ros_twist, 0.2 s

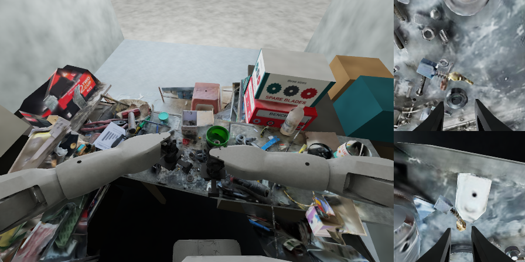R 412 -7 25, -1 -1 -100, 6 100 -1, 21. L 475 180 25, -1 0 -100, -86 52 1, 31. Base. Head 0 55. Camera 162 58 767, 57 0 -82, -1 -100 -1

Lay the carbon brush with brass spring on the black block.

right_twist: {linear: {x: 0.010, y: -0.002, z: -0.022}, angular: {x: 0.01, y: -0.02, z: -0.01}}
right_gripper: {position: 0.021}
left_twist: {linear: {x: 0.004, y: -0.002, z: -0.035}, angular: {x: -0.01, y: -0.01, z: 0.00}}
left_gripper: {position: 0.031}
cmd_vel: {linear: {x: 0.000, y: 0.000}, angular: {z: 0.00}}
head: {pan: 0.00, tilt: 0.00}
